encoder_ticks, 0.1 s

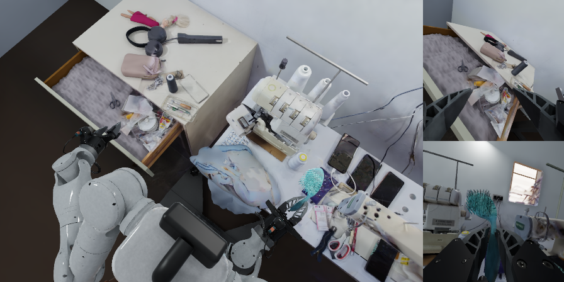R joints -139 -77 75 -133 -13 -10 -36, 330 -208 189, 97 -22 10, -23 -97 12, 15. L joints 143 -93 -150 -113 -59 32 -21, 138 541 58, 80 31 -51, 57 -67 48, 78. Camera 94 -16 1044, 24 19 -95, 62 -78 0
462,1168,2905,533,1905,1936,1643,15,3674,995,346,761,1373,2409,1808,78

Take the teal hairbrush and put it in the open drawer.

604,1267,2789,544,1926,2061,1766,0,3674,995,346,761,1373,2409,1808,79
